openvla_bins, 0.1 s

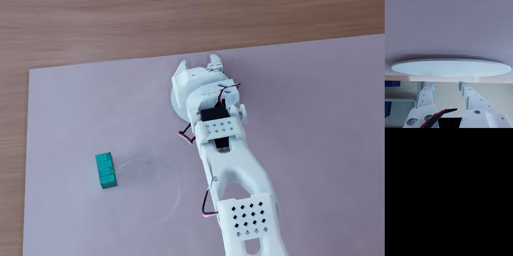R 7 -90 733, -16 -52 84, -98 19 -7, 32. Camera 647, 0 -42 -91

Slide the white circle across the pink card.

128 128 130 134 127 128 71
